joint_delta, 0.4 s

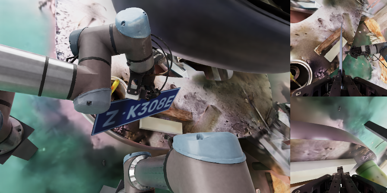R joints 32 -93 141 -106 -54 -106, 360 -330 76, 28 67 -69, -68 64 36, 0. L joints 31 -102 114 -132 -102 143, 334 -93 335, 7 -53 -85, -44 -78 45, 3. Camera -5 -4 847, 54 -13 -83, 41 -82 39

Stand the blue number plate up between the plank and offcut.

R480495512508513506499 L490724407351552748497
